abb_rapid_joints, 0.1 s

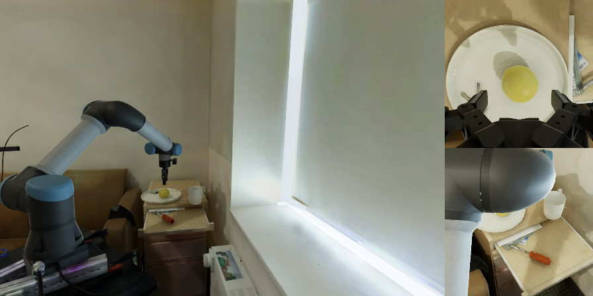R joints -165 -42 71 -120 -90 59, 700 324 116, 1 0 -100, -70 -71 -1, 85. Camera -208 -836 540, 79 60 -13, 60 -80 2
MoveAbsJ [-165.2,-41.5,71.5,-120.4,-90.0,59.2], vmax, fine, tool0;
g_MoveTo 84.8;

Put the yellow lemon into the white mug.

MoveAbsJ [-164.9,-40.8,71.6,-120.7,-90.1,59.5], vmax, fine, tool0;
g_MoveTo 84.9;
